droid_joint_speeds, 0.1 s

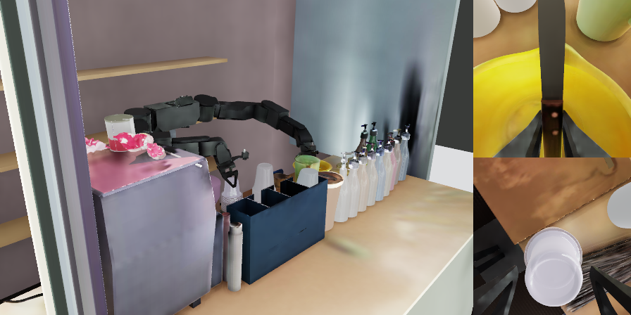R joints -87 32 88 -90 -88 2 73, 613 -76 136, 15 26 -95, 86 -50 0, 79. L joints 72 -64 -85 67 78 -28 -36, 653 432 54, 53 -31 -79, -53 -85 -3, 21. Torso joints 13. Base. Camera 1778 -1184 829, -67 66 -34, 70 72 0

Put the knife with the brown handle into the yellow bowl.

[0.00, 0.00, 0.00, 0.00, 0.00, 0.00, 0.00, 0.20, 0.00, 0.00, 0.00, 0.00, 0.00, 0.00, 0.00, 0.89, 0.000, 0.000, 0.000, 0.00]
